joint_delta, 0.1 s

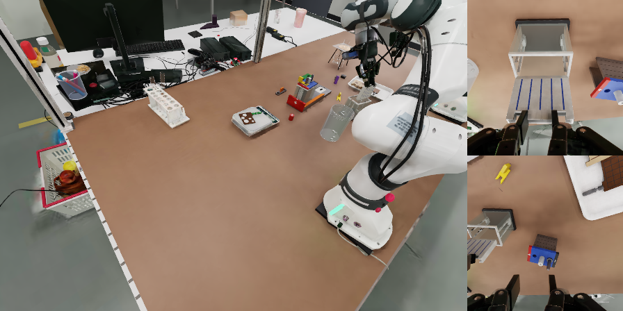R joints 62 -14 -28 -136 23 112 40, 285 -209 271, -38 28 -88, -30 -94 -17, 39. L joints -66 44 19 -72 -33 79 -30, 274 -8 185, -60 16 -78, -24 -97 -2, 32. Camera 4 1103 672, 47 -47 -75, -64 -76 8

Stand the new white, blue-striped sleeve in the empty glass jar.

R500500500500500500500501 L510510499519496496506468
